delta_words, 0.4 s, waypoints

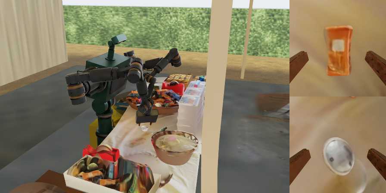R 2 855 1786, -12 81 57, 98 1 19, 72. L -24 860 1962, -30 95 2, 8 1 100, 72. Camera 906, 0 34 94, 100 0 0

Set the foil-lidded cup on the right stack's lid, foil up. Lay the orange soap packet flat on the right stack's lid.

R down 24 away 4 tipaway 0 close 1 L down 24 away 2 ccw 2 open 1
